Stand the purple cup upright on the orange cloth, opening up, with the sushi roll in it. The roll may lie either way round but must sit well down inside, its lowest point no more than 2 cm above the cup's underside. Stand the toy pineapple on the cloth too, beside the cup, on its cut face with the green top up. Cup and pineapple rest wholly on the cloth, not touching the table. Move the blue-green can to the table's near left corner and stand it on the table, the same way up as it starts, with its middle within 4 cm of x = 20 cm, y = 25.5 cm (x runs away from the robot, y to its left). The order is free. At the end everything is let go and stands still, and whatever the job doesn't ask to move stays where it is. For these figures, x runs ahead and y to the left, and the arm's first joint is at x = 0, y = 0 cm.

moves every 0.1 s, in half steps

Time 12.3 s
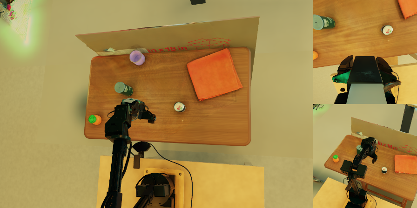C569 R427684277497600502402496521052

R471508501500500500495
R441514506501496498495
R424518506501490498500
R418520505501486498500
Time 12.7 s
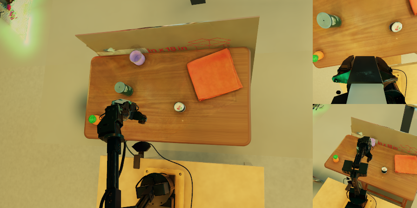C569 R419686277496600502403496523047

R418520505501488498500
R418520505503488499500
R419520508503488497500
R417518507503488497500
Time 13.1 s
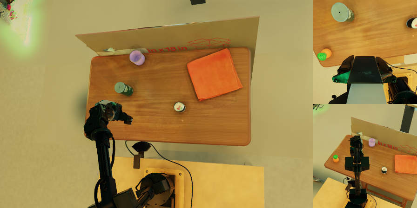C569 R404690277498600500402498521047

R416520504503490499500
R416520504503490499500
R416520504503490499500
R418520505503488499500
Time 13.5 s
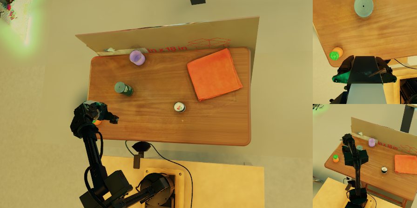C569 R390693278499600500402499520047

R416522504503488499500
R419524503503490499500
R444516501503492499500
R452516500503492499500
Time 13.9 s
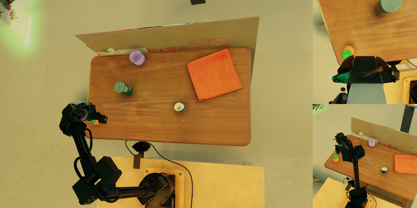C569 R379697278500600499401500517047

R449516503503494499500
R447516502502494501500
R463514500503492499500
R470514500503494499500
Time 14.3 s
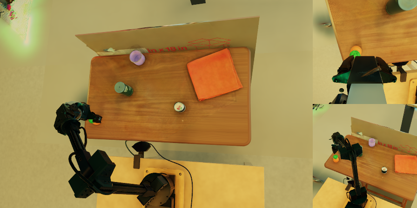C569 R373699279501600499401501516047

R471514501
R472516499502494501500
R474516500504494502500
R475512503504496502500
